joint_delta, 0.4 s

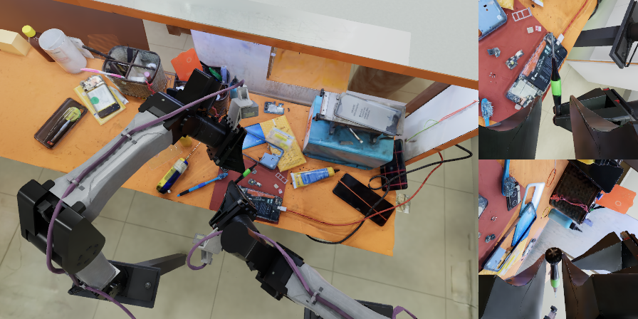R joints 65 93 44 17 21 -93, 268 37 129, 66 56 -50, 20 51 84, 16. L joints -24 114 96 -51 50 10, 324 26 163, -11 -79 -60, -65 -40 64, 29. Camera 154 1 774, 28 4 -96, 15 -99 0

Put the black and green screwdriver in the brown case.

R500500500500500500484 L483499469549494476501
